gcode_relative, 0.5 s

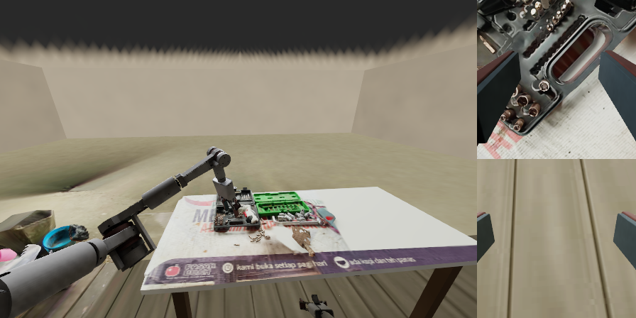R 706 -382 -490, 73 2 -69, 2 -100 0, 78. L 730 37 87, 22 -18 -96, -68 -74 -1, 55. Base. Camera 97 0 560, 95 0 -32, 0 -100 -1

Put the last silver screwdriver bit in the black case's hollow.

T2 G91 G1 X-77.0 Y-20.7 Z-30.0 A-0.6 B0.3 C-32.9 S54.8
